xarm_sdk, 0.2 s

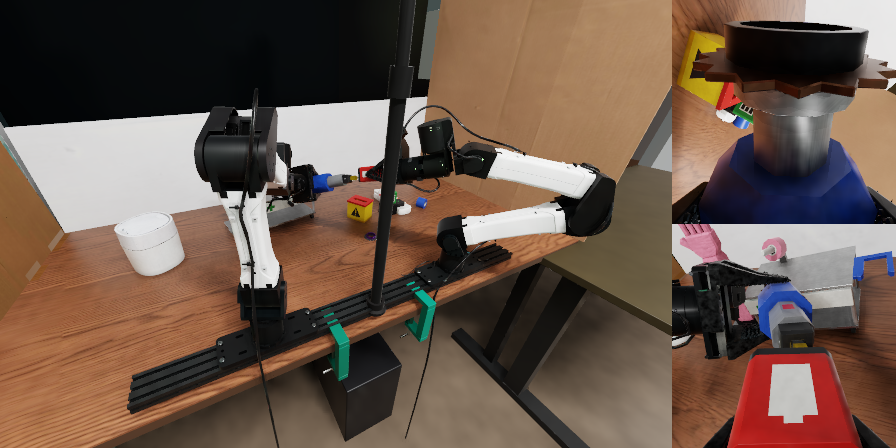R 194 -108 271, 81 49 -32, 41 -86 -30, 40. L 347 -3 203, 50 -80 -34, 47 -9 88, 54. Camera -386 284 528, 77 -37 -51, -43 -90 0
right.set_servo_cartesian([194.0, -108.0, 270.7, -136.8, -64.0, -15.0])
right.set_gripper_position(356)
left.set_servo_cartesian([346.9, -3.1, 203.2, 111.4, 19.1, 39.2])
left.set_gripper_position(484)

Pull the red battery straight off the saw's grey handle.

right.set_servo_cartesian([193.6, -109.0, 276.6, -134.8, -64.4, -16.6])
right.set_gripper_position(241)
left.set_servo_cartesian([346.0, -5.0, 205.1, 111.0, 19.1, 38.3])
left.set_gripper_position(370)
